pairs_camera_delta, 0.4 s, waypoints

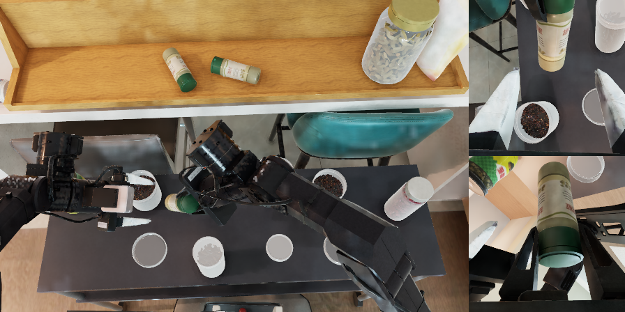R -90 88 743, -64 30 70, 60 77 22, 36. L -166 84 738, 77 13 62, -6 99 -14, 64. Camera 776, -1 -45 -89

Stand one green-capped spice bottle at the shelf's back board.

R: position x=+0 y=+0 z=-3 rotation rx=+0.2 ry=-0.4 rz=-0.2 grip=-36 | L: position x=+0 y=+0 z=+0 grip=-1
